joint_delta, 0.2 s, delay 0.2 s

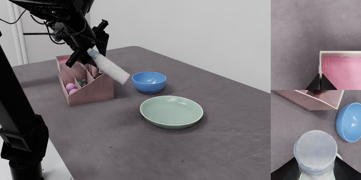R joints 38 71 62 -44 6 -70, 274 -121 187, 52 29 -80, 80 16 58, 39. L joints -12 86 54 -18 1 0, 383 223 111, 63 -13 -77, -21 -98 0, 2. Camera -55 -793 415, 52 75 -40, 82 -57 0

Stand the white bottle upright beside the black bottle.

R469577548674312942489 L500500500500500500498
